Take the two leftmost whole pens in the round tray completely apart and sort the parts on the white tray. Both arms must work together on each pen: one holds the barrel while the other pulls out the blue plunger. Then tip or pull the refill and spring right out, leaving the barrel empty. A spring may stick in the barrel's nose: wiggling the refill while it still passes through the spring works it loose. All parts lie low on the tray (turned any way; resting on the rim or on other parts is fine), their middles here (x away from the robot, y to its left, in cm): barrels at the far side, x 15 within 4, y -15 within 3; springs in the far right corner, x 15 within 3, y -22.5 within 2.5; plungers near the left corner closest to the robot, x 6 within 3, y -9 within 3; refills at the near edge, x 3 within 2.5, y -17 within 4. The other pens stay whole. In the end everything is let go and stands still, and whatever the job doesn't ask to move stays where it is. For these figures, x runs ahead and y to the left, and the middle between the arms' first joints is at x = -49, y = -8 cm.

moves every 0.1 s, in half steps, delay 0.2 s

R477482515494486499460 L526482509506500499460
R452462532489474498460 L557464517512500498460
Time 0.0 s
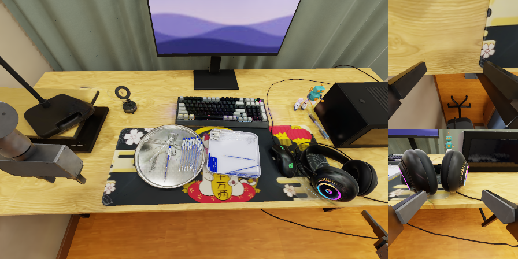C554 R620628272502537593600498498080e630603124 L406626293497600498600503497080e401603238

R448446543493470495460 L570458520514500497460
R448446543493468495472 L570458520514500497470
R450446545493468495488 L570456520514502497487
R450446547493470495500e551528630 L567456519512502498500e529482523
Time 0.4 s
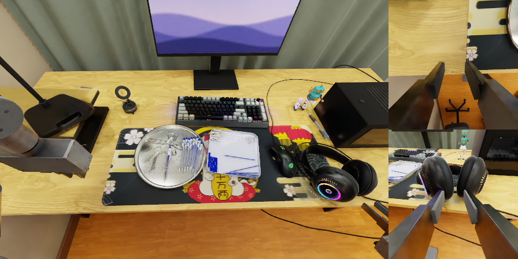C554 R609622278484547587598499519020e642608138 L418619297498600506600502498019e407601241

R450444547493470495500e535526640 L567458519512500498500e525480523
R448442547493470497500 L566456521514500499500
R448442547493470497500 L567456519514500499500
R451442549493470495500 L567456519514502497500
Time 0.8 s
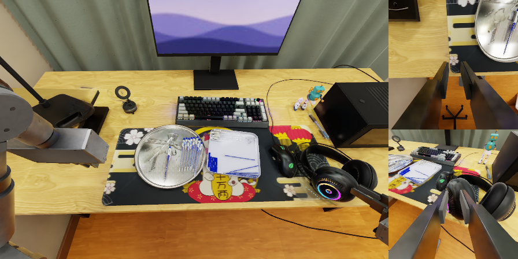C554 R596613286465555576591500542017e651612165 L431610301499599515600501499016e414598246

R474462534499484496500 L541474512508502498500e511486514
R497482515 L515492503e493492507
hold
hold
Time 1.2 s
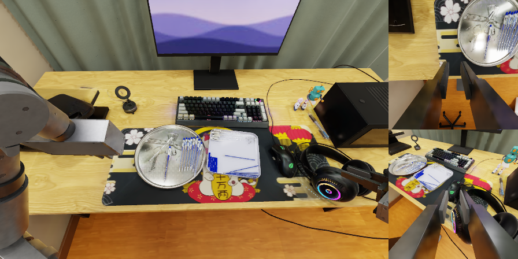C554 R590605292456557569585500553017e654612185 L439605303499598521600501499016e418596249

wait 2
L509504506e500502498
L528524519506498501500e498508492
L551548530513496503500e496520482
L572570532515496503500e497526476
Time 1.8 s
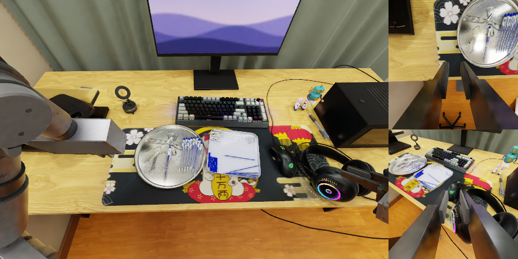C554 R590606292456557569585500553017e654612185 L443606305500597524600500500015e418596248

L585584527515500503500e496528472
L591590518515504503500e498528472
L589586506514506499500e498526472
L573572495510506498500e497522474
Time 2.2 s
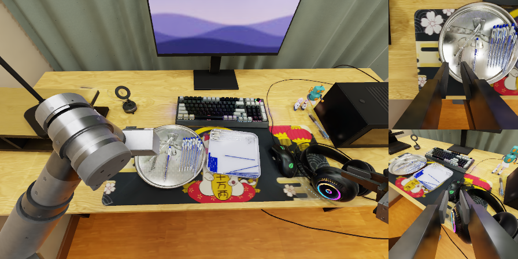C554 R590606292456557569585500553017e654612185 L461622313498593537600501502015e417601243

L543546491506504501500e499514484
L515520495e499506494
L504506497
hold
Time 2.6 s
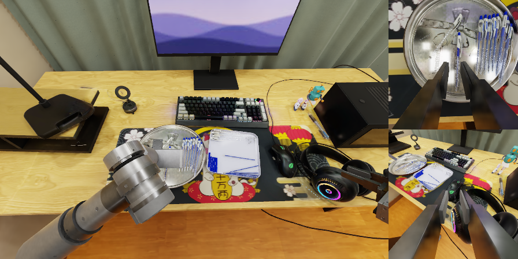C554 R590606292456557569585500553017e654612185 L471632312500591542600501498015e417604240

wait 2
R500502508e495502507
R499510527498498500500e482506522
R494518550496498501500e466512544
R482526571494496499500e448516564
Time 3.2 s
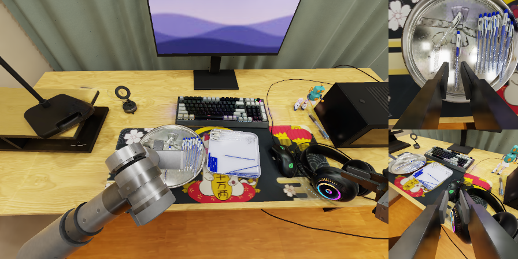C554 R590607294456558569584500554017e651613188 L471632312500591542600501499015e417604240

R468534582494490499500e433514579
R445534591494484499500e421508592
R422538589491478498500e411498604
R397536584491472496500e404488610
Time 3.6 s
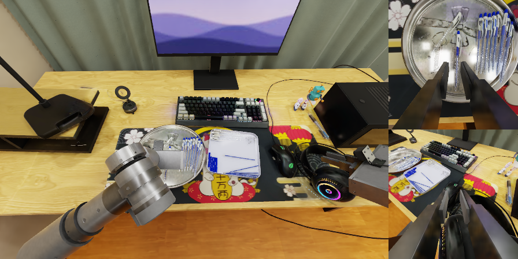C554 R585616310453563562580500560017e639615202 L471632312500591542600501499015e417604240

R378532570491466496500e400476608
R362522555491462494500e401464604
R357514540492460491500e403456595
R360506525496458491500e409452584
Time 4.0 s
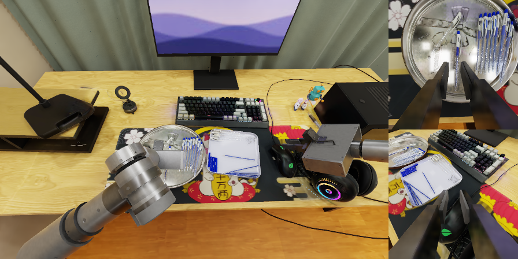C554 R562625325444570544563502578017e620611223 L471632312500591542600501499015e417604240

R373502510496462493500e420452568
R396498499496468493500e433456553
R421496494497474495500e451464539
R452494496499484496500e472478522
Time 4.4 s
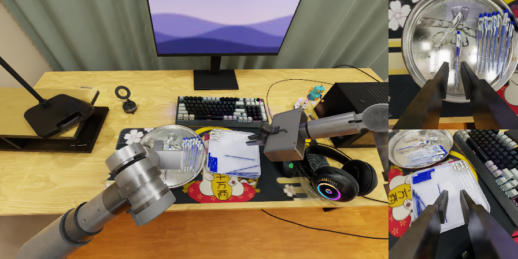C554 R537628327439575525539501592017e605603237 L471632312500591542600501499015e417604240

R484496499e489492506
R496496501
hold
hold
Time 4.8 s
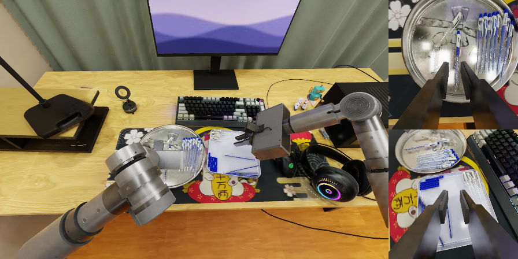C554 R531627326439577520532500595017e600599241 L471632312500591542600501499015e417604240

hold
L504516507500502500500e495502497
L508546519500508500500e489506494
L506552519500510500500e486506493
L499528506e491504496
L496506499
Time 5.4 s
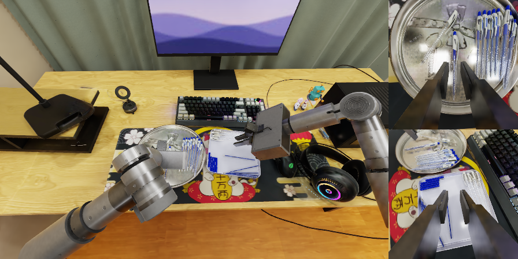C554 R531627326439577520532500595017e600599241 L473639316502590543600500494015e416605239

L498500500
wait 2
L500502498
L502504498
L500506498
L500506498
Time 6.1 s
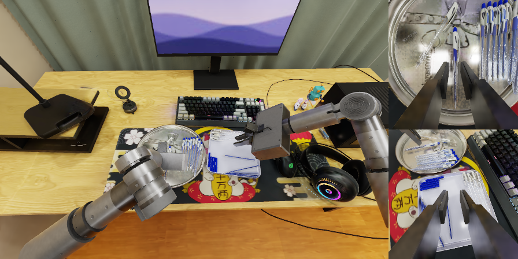C554 R531627326439577520532500595017e600599241 L473640316502591542600500494015e415605239

L500504498
L500504498
L500504500
L500504500e511504494
